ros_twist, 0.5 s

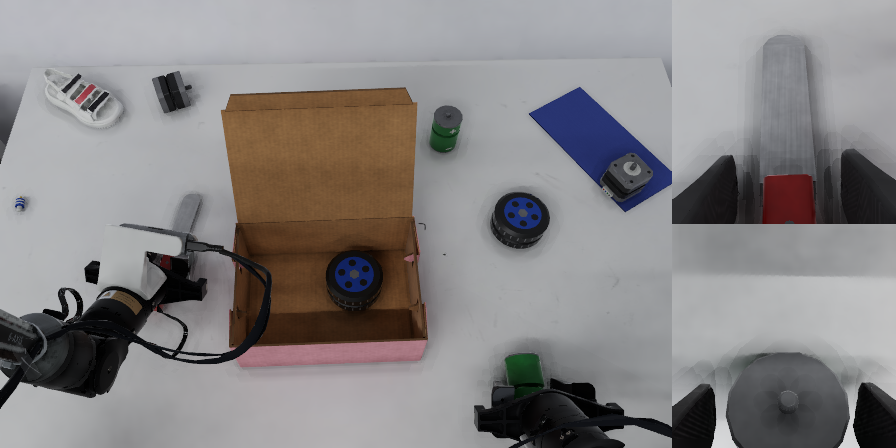R 176 -199 21, 57 1 -82, -2 100 0, 56. L 351 233 16, 81 -14 -56, -17 -99 1, 43. Camera 5 1 706, 49 2 -87, 1 -100 -2

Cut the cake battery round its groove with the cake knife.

right_twist: {linear: {x: -0.001, y: -0.002, z: -0.003}, angular: {x: -0.03, y: 0.00, z: 0.00}}
right_gripper: {position: 0.000}
left_twist: {linear: {x: 0.001, y: 0.000, z: 0.003}, angular: {x: 0.00, y: 0.00, z: 0.00}}
left_gripper: {position: 0.000}
